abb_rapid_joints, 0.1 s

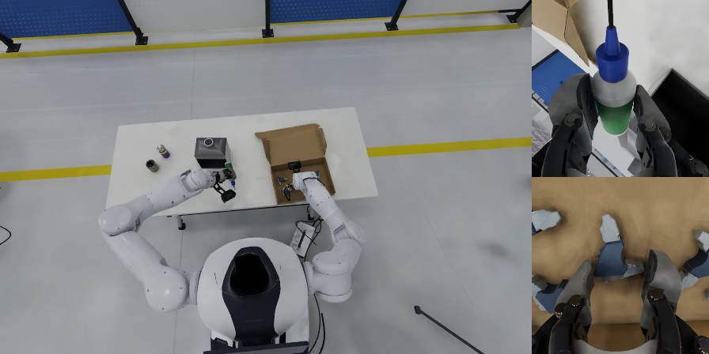R joints -54 -56 49 -83 -47 26 72, 477 -251 16, 27 1 -96, 5 -100 0, 48. L joints -7 -45 25 -96 116 -21 12, 499 92 174, 37 -55 -75, -14 76 -63, 36. Camera 2 -45 1335, 38 -3 -93, -8 -100 -1
T_ROB_R: MoveAbsJ [-53.7,-56.3,49.1,-82.8,-46.9,25.9,72.5], vmax, fine, tool0;
T_ROB_R: g_MoveTo 48.0;
T_ROB_L: MoveAbsJ [-7.3,-45.1,24.5,-95.7,115.8,-20.6,11.9], vmax, fine, tool0;
T_ROB_L: g_MoveTo 36.3;

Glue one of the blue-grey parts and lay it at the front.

T_ROB_R: MoveAbsJ [-53.4,-55.9,49.2,-83.8,-46.8,26.3,73.5], vmax, fine, tool0;
T_ROB_R: g_MoveTo 35.3;
T_ROB_L: MoveAbsJ [-6.5,-44.2,24.4,-95.8,117.1,-16.5,11.6], vmax, fine, tool0;
T_ROB_L: g_MoveTo 22.5;
